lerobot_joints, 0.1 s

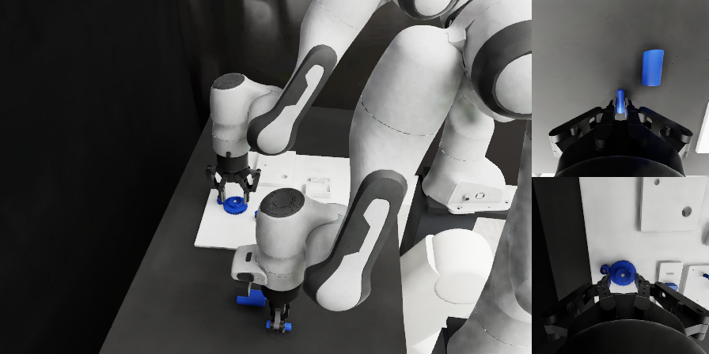R joints 21 28 -7 -121 7 149 53, 559 -101 45, 0 1 -100, -100 -3 0, 48. L joints -13 11 9 -155 -8 166 -41, 399 236 31, -1 -1 -100, 0 -100 1, 14. Camera 345 798 880, 11 -76 -64, -99 -15 0
{"right_j1.pos": 21.4, "right_j2.pos": 28.0, "right_j3.pos": -6.7, "right_j4.pos": -121.0, "right_j5.pos": 7.0, "right_j6.pos": 149.0, "right_j7.pos": 53.0, "right_grip.pos": 57, "left_j1.pos": -12.8, "left_j2.pos": 10.9, "left_j3.pos": 9.0, "left_j4.pos": -155.2, "left_j5.pos": -7.8, "left_j6.pos": 165.6, "left_j7.pos": -41.4, "left_grip.pos": 16}

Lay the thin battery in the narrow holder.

{"right_j1.pos": 21.4, "right_j2.pos": 19.1, "right_j3.pos": -8.9, "right_j4.pos": -122.8, "right_j5.pos": 5.0, "right_j6.pos": 141.7, "right_j7.pos": 52.8, "right_grip.pos": 57, "left_j1.pos": -15.9, "left_j2.pos": -0.3, "left_j3.pos": 11.6, "left_j4.pos": -156.7, "left_j5.pos": 0.0, "left_j6.pos": 156.5, "left_j7.pos": -49.7, "left_grip.pos": 0}
